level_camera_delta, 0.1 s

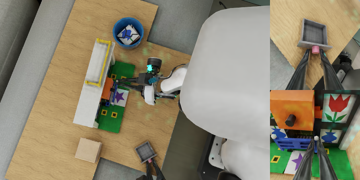R -41 866 186, -97 18 16, 16 -2 99, 5. L 47 926 -49, -19 52 83, 79 -42 45, 18. Camera 955, 0 98 18, 100 0 0

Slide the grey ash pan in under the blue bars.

R497501500498503501495 L500500500500500500499
